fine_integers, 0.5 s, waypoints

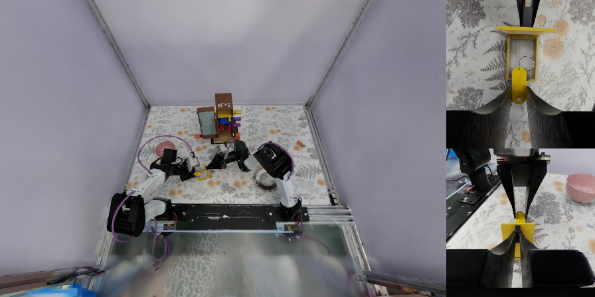R 227 98 89, -32 95 0, 95 32 0, 8. L 202 182 47, 25 -71 -66, -93 -36 3, 22. Camera -173 -1 957, 51 2 -86, 1 -100 -2
22670,9773,8893,-9668,-13443,-9598,789,20189,18174,4680,20601,-14024,9044,2195

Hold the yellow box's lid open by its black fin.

22850,9867,9090,-9753,-13385,-9736,0,21276,14978,3852,20472,-13886,9170,0
